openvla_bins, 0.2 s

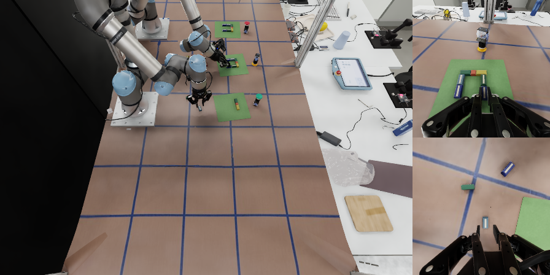R -37 -191 1217, 0 47 88, 96 -25 14, 34. L 147 -482 1395, 70 25 67, 13 88 -46, 15. Camera 1033, 0 -47 -88

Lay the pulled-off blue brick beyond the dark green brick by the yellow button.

128 128 128 128 128 128 100 128 129 129 128 128 128 42
